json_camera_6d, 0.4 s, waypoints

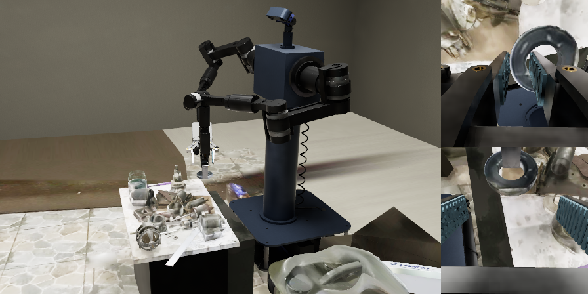R -80 77 2033, 5 91 -41, -100 2 -8, 83. L -69 120 1949, -1 94 35, -9 -35 93, 21. Camera 894, 0 -94 -34
{"right": {"position": [-0.080, 0.077, 2.033], "rotation": [0.061, -0.417, -0.907, -0.997, 0.020, -0.077], "gripper": 0.083}, "left": {"position": [-0.069, 0.120, 1.949], "rotation": [-0.996, 0.025, -0.086, -0.089, -0.345, 0.934], "gripper": 0.021}}

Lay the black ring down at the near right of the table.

{"right": {"position": [-0.070, 0.118, 1.973], "rotation": [0.069, -0.419, -0.905, -0.996, 0.020, -0.085], "gripper": 0.084}, "left": {"position": [-0.069, 0.120, 1.950], "rotation": [-0.996, 0.024, -0.082, -0.085, -0.347, 0.934], "gripper": 0.010}}
